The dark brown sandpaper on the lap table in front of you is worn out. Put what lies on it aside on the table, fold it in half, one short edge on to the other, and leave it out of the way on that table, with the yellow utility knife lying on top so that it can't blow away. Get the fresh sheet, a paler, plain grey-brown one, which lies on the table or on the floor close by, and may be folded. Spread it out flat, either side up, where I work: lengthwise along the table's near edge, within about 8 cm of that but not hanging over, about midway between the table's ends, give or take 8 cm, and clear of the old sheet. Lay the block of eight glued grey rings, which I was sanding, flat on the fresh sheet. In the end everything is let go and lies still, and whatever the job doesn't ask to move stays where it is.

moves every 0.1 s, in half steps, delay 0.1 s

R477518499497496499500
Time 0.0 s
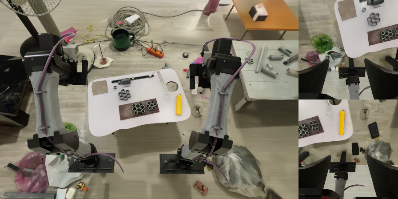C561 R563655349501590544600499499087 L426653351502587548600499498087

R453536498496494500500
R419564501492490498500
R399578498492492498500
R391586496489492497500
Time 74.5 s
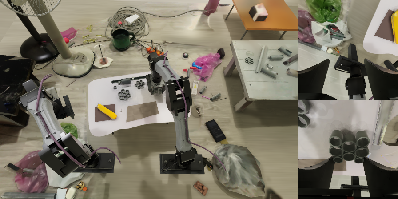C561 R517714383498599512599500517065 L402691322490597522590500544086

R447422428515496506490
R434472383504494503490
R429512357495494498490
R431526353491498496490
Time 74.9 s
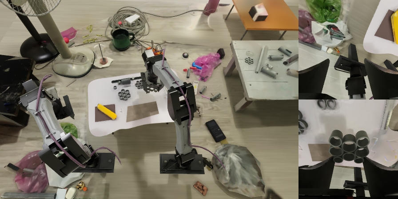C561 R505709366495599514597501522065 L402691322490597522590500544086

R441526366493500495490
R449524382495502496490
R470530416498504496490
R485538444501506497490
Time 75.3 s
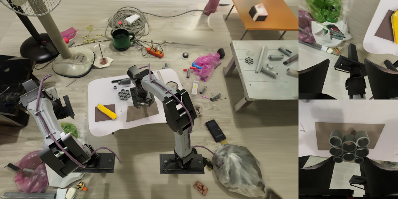C561 R495714349497599511597501525065 L402691322490597522590500544086

R502548470501506497490
R512554480501506497490
R515546485
R516538484
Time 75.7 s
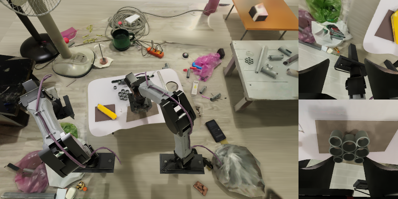C561 R494720348496599512597501522065 L402691322490597522590500544086

R517534486497500495490
R518536488497500495490
R520532487496500493490
R520528482493500492490
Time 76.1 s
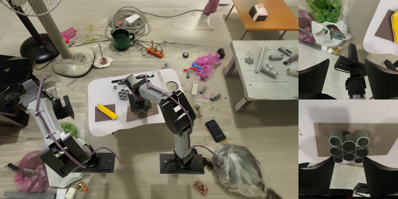C561 R494722349495599514597502522065 L402691322490597522590500544086

R518526483493498492490
R518526483493498492490
R518526483494498494490
R518524483496498493490
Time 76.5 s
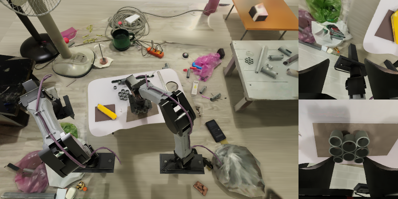C561 R494723348495599513597502522065 L402691322490597522590500544086

R515520485496498493490
R510510493
R505506497
R504502498
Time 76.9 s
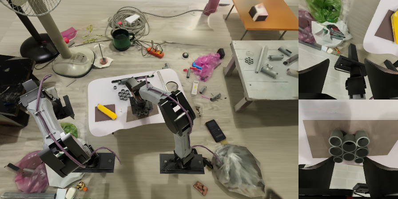C561 R496725347498599511598499522066 L402691322490597522590500544086

hold
hold
hold
hold
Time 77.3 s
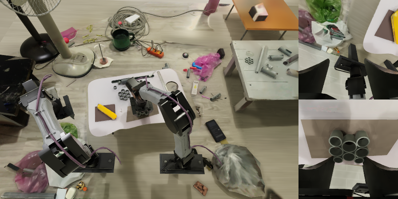C561 R497725346498599511597499523066 L402691322490597522590500544086

hold
R498496501501500502523
R497490504502502504523
R497458504505502504517
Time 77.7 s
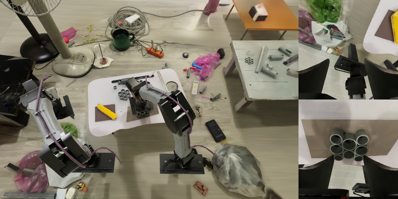C561 R497725346498599511597499523086 L402691322490597522590500544086

R495426503506500506500
R499378498509500509500
R493334508520500516500
R500332500523500517500
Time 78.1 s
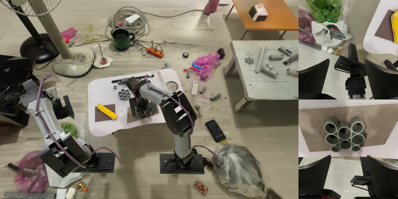C561 R500712342500600509597498523087 L402691322490597522590500544086

R513354482521500514500
R517396477513500507500
R514422483509502504500
R502446499510502506500
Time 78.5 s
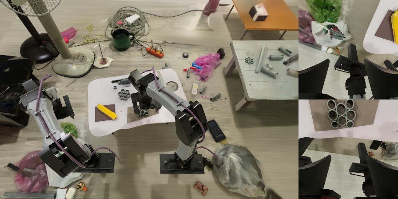C561 R504699338500599510597497523087 L402691322490597522590500544086

R494456506511502508500
R491460509512502509500
R491462509512502509500
R490462507512502509500
R490462507509502509500
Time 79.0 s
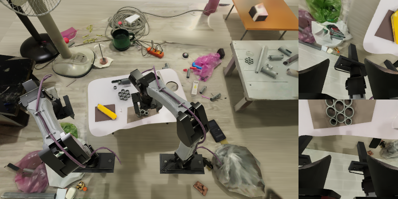C561 R504698338500599511597497523087 L402691322490597522590500544086

R490466507509500509500
R494480506506500506500
R497494499
hold
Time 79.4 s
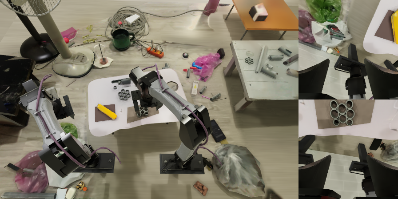C561 R504694338497599515597499523087 L402691322490597522590500544086

hold
hold
hold
hold
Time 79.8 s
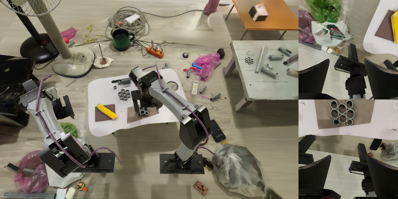C561 R504694338497599515597499523087 L402691322490597522590500544086

hold
hold
hold
hold
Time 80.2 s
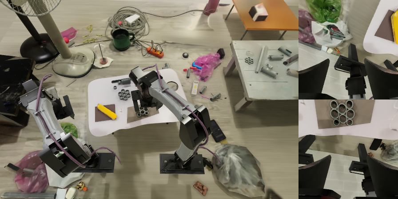C561 R504694338497599515597499523087 L402691322490597522590500544086

hold
hold
hold
hold
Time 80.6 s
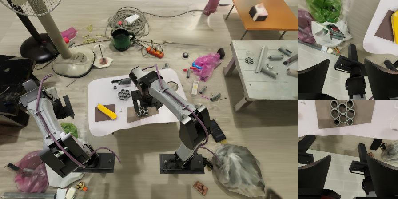C561 R504694338497599515597500523087 L402691322490597522590500544086

done
